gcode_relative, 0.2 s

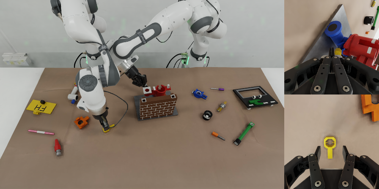R 642 -237 60, 0 -1 -100, -88 -48 1, 53. L 400 -6 70, 39 66 -64, 30 56 77, 0. Camera 1058 -40 876, -60 1 -80, 0 100 1

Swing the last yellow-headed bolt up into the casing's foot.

T1 G91 G1 X0.0 Y0.0 Z0.0 A0.0 B0.0 C0.0 S52.8
T2 G91 G1 X0.6 Y1.8 Z-1.4 A-0.2 B0.1 C-0.1 S0.0
